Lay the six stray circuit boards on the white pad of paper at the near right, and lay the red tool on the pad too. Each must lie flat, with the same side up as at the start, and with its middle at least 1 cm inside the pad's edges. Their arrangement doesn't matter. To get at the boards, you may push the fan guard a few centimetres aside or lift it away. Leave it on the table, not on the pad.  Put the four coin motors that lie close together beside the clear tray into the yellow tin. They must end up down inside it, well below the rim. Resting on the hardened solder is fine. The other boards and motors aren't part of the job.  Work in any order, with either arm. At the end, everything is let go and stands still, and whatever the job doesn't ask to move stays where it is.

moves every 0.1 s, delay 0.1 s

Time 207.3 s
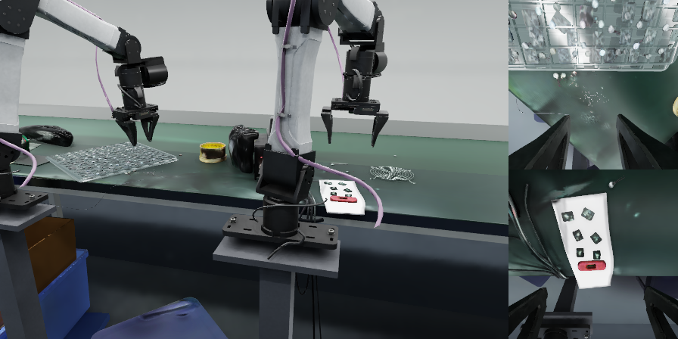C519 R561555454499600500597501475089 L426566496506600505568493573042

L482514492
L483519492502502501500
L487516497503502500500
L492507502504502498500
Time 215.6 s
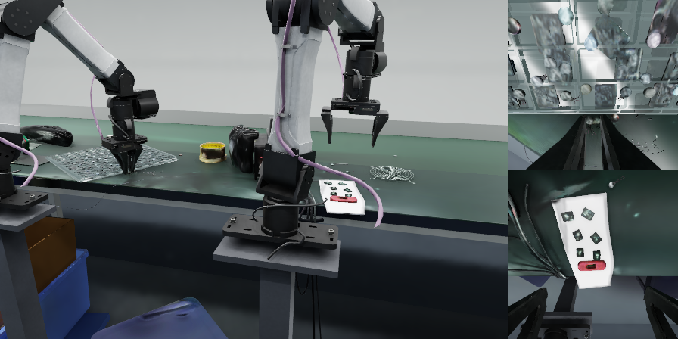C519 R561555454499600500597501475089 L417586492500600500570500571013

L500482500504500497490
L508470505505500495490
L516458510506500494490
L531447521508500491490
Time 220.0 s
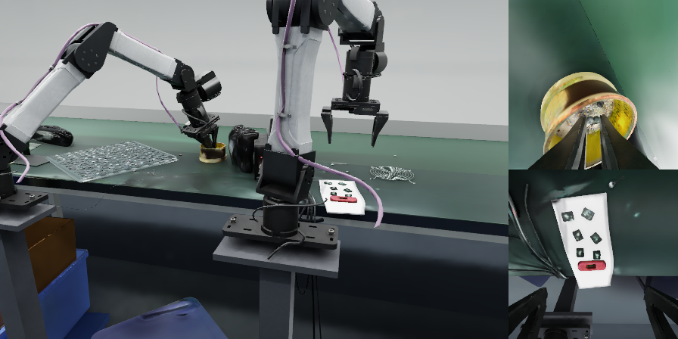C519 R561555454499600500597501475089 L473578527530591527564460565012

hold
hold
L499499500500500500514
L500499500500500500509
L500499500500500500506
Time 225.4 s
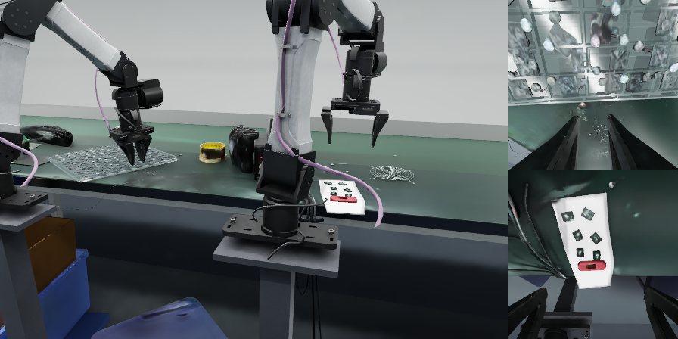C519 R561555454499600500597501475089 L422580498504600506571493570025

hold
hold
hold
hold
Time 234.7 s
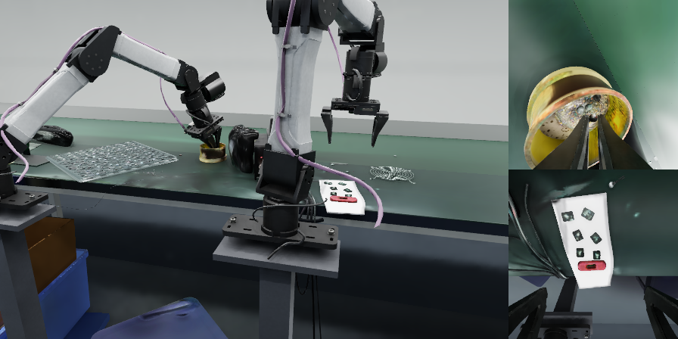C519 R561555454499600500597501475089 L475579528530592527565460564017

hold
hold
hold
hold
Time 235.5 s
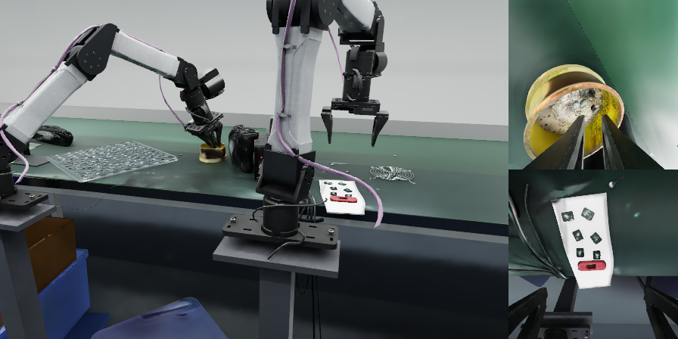C519 R561555454499600500597501475089 L476575528532591528564458564015

L498447497
L494436494
L480442479494500506527
L467455465489500511527
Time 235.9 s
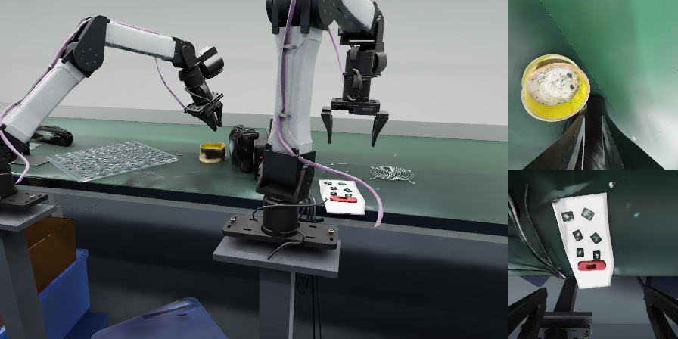C519 R561555454499600500597501475089 L477555529535588531563453562028

L465479464487500513540
L471497468488500512540
L481506476490500510535
L487507481492500507515
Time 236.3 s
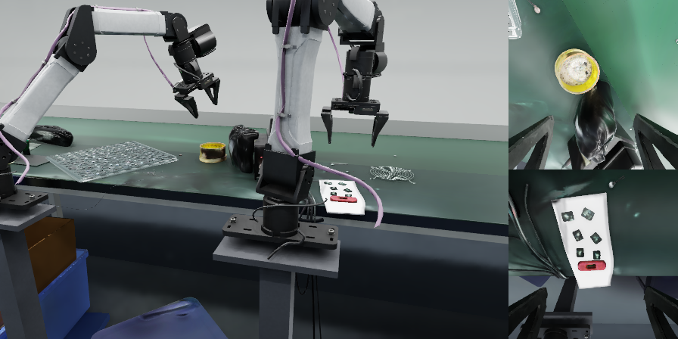C519 R561555454499600500597501475089 L469547522528593525566463565079

L491503485494500505500
L492500487495500504500
L493497487496500503500
L495496489497500502500
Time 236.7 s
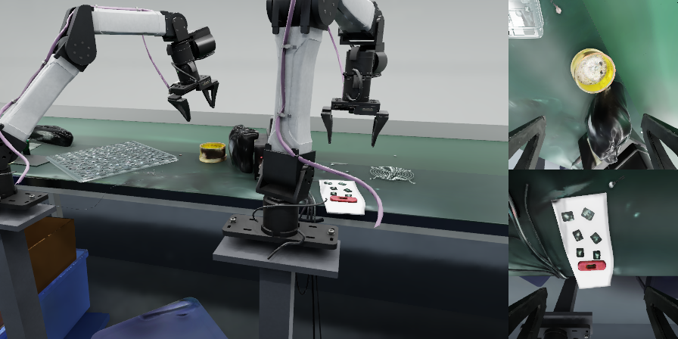C519 R561555454499600500597501475089 L466549519523595520568470567089

L497496491
L498499493
L499502494497500502500
L499504494497500502500
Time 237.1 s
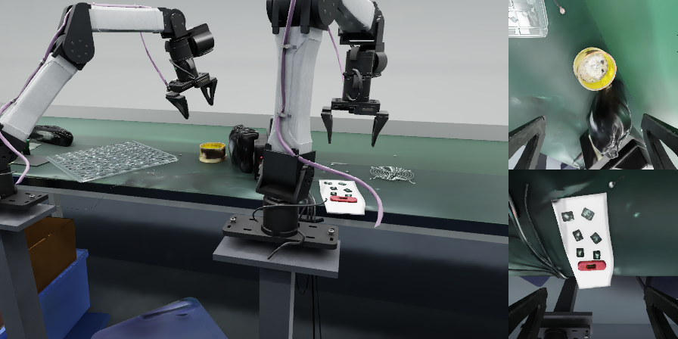C519 R561555454499600500597501475089 L465547518523595520568470567089

L499504494497500502500
L500506496
L500505497
L501505499
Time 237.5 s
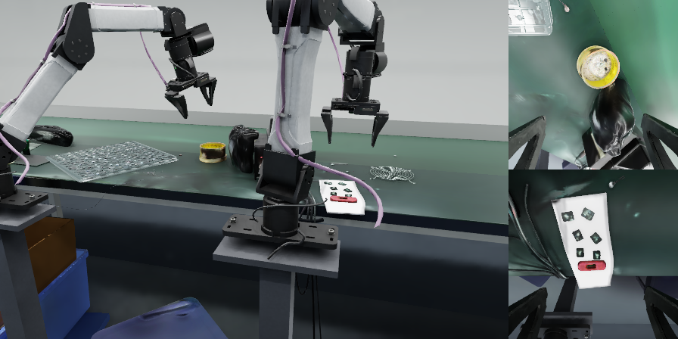C519 R561555454499600500597501475089 L464546516522596518568472568089

L501505500
L501507501
L501507501
L501506501
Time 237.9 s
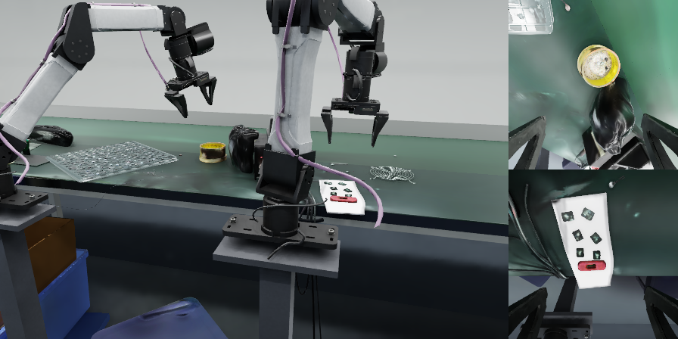C519 R561555454499600500597501475089 L465546516522596518568472568089

L500504501
hold
hold
hold
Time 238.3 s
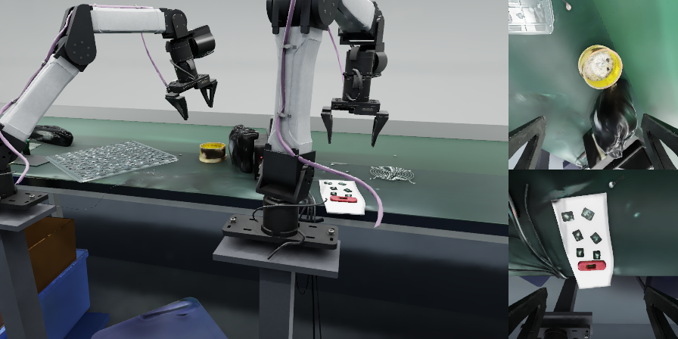C519 R561555454499600500597501475089 L465548516521596517568473568089

hold
hold
hold
hold
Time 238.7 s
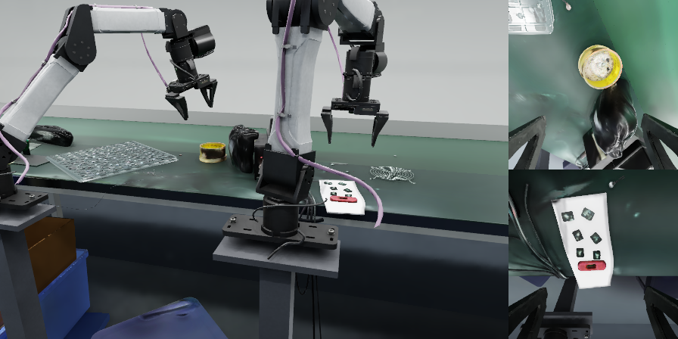C519 R561555454499600500597501475089 L465547516521596517568473568089

hold
hold
hold
hold
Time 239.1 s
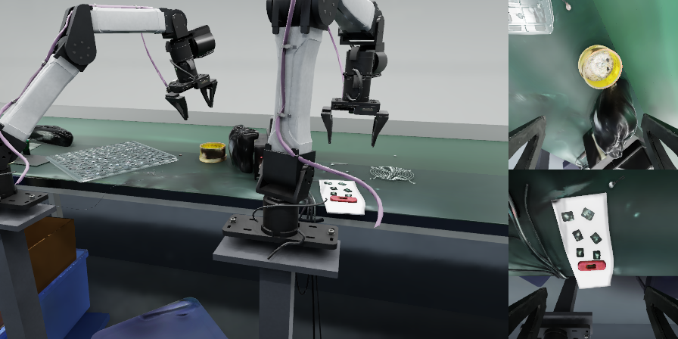C519 R561555454499600500597501475089 L465547516521596517568473568089

hold
hold
hold
hold
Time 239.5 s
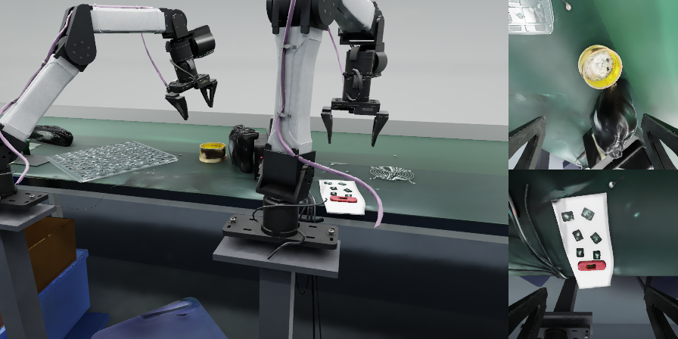C519 R561555454499600500597501475089 L465547516521596517568473568089

done
